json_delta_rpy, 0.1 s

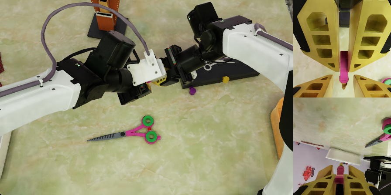R 333 -44 117, -15 79 -59, -92 -33 -21, 7. L 326 -18 106, 36 -57 -74, -92 -33 -19, 23. Camera 2 3 707, 42 -4 -91, -2 -100 4

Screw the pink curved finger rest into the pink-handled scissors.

{"right": {"grip": 0.00}, "left": {"position": {"x": -4.6, "y": 6.3, "z": 7.3}}}
